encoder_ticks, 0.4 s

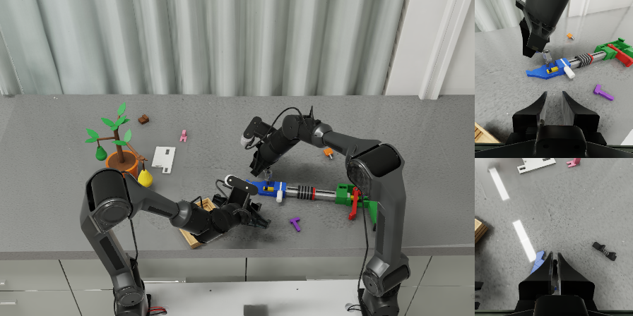R joints 30 104 -77 22 42 -42, 349 -15 61, 26 43 -86, 88 -48 2, 6. L joints -74 83 -33 -77 -34 53, 211 2 48, 71 -46 -54, -55 -83 -1, 23. Camera -653 64 1065, 71 -2 -70, -2 -100 0
2392,3228,1171,2296,2527,1575,6,1201,2993,1677,1176,1665,2645,23

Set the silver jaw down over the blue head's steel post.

2390,3231,1181,2308,2518,1551,0,1201,2994,1677,1176,1665,2645,24
